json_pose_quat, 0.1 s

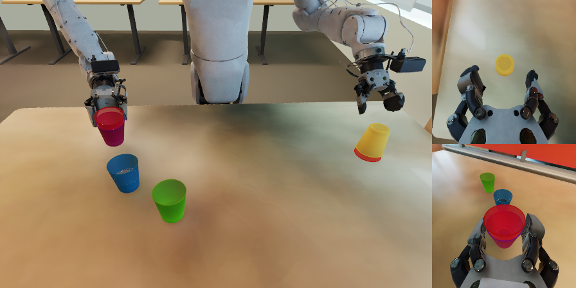R 382 -294 129, 89 36 -26, 39 -92 8, 77. L 353 459 137, 70 10 -71, 15 -99 0, 92. Camera 972 -17 509, -78 2 -62, 2 100 1
{"right": {"position": [0.382, -0.294, 0.129], "rotation": [0.090, -0.773, -0.184, -0.600], "gripper": 0.077}, "left": {"position": [0.353, 0.459, 0.137], "rotation": [0.027, -0.921, -0.069, -0.382], "gripper": 0.092}}

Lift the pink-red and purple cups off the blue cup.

{"right": {"position": [0.365, -0.283, 0.120], "rotation": [0.103, -0.732, -0.127, -0.662], "gripper": 0.060}, "left": {"position": [0.354, 0.459, 0.137]}}
